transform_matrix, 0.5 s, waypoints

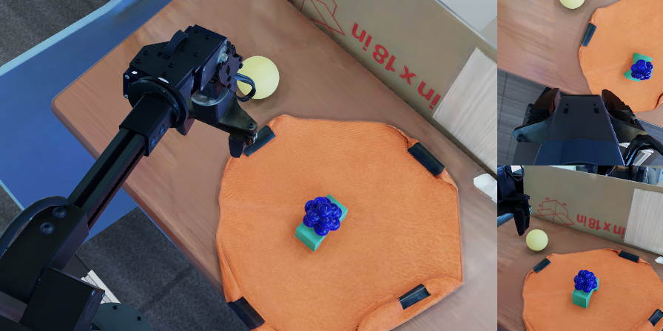R 223 87 157, 1 0 -100, 38 -93 0, 56. Camera 24 -183 835, 27 29 -92, 73 -68 0
matrix: 0.926 0.377 0.008 0.223 0.377 -0.926 0.005 0.087 0.010 -0.001 -1.000 0.157; gripper: 0.056

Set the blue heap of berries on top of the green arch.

matrix: 0.923 0.384 -0.001 0.219 0.384 -0.923 0.002 0.090 0.000 -0.002 -1.000 0.158
